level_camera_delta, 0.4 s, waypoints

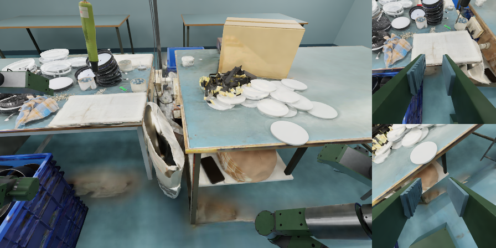R 416 409 319, 15 70 70, 86 26 -45, 41. L -476 300 529, 0 66 75, 100 0 -1, 27. Base. Head 0 40. Camera 522, 0 64 77, 100 0 0

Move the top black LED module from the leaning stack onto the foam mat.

R500500500500500500499 L500500500500500500499 B506519494 E500499
